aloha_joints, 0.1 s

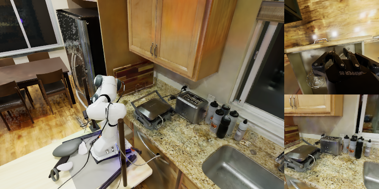R joints 56 70 21 -102 -40 162 115, 40 552 -185, -18 -1 -98, 20 98 -4, 36. Camera -319 -803 1060, 51 67 -55, 80 -60 0
[0.972, 1.217, 0.371, -1.778, -0.696, 2.824, 2.008, 0.42]

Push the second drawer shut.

[0.959, 1.207, 0.392, -1.817, -0.796, 2.881, 1.860, 0.43]
